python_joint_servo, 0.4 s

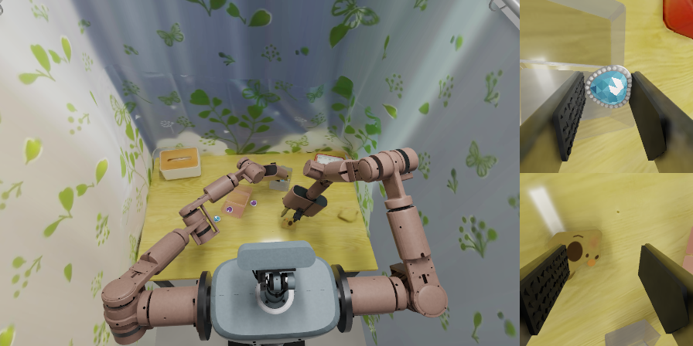R joints 26 102 101 81 -148 -33 5, 393 -114 98, -2 37 -93, 29 89 35, 52. L joints -145 -114 149 -36 -44 51 -40, 609 -103 60, 27 -54 -80, -24 -84 48, 33. Camera -145 39 1278, 55 -3 -84, -5 -100 0
right.servo_j([0.447, 1.779, 1.760, 1.417, -2.587, -0.583, 0.087])
right.gripper.move(0.052)
left.servo_j([-2.537, -1.996, 2.602, -0.633, -0.770, 0.895, -0.697])
left.gripper.move(0.033)

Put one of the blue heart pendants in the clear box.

left.servo_j([-2.538, -1.990, 2.721, -0.558, -0.879, 0.794, -0.687])
left.gripper.move(0.046)
